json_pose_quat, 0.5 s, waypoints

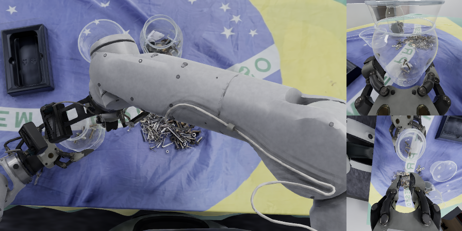R 367 159 205, -12 28 -95, 94 35 -1, 21. L 358 236 61, 61 -78 -10, -79 -61 0, 108. Camera 216 6 1050, 18 0 -98, 2 -100 0
{"right": {"position": [0.367, 0.159, 0.205], "rotation": [0.130, -0.563, -0.812, -0.085], "gripper": 0.021}, "left": {"position": [0.358, 0.236, 0.061], "rotation": [0.295, 0.668, -0.325, 0.600], "gripper": 0.108}}

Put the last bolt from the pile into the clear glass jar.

{"right": {"position": [0.358, 0.234, 0.172], "rotation": [0.125, -0.580, -0.800, -0.092], "gripper": 0.000}, "left": {"gripper": 0.090}}
